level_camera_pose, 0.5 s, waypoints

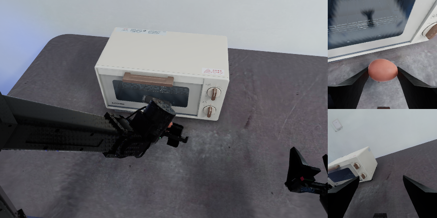R 302 430 232, -5 13 99, 93 37 0, 88. L -1 551 397, 27 68 68, 92 1 -38, 57. Camera 611, 0 77 64, 100 0 0
R575608308495513599593537500088 L500638349527568568592501462057

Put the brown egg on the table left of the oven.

L466636350564566539552499415035
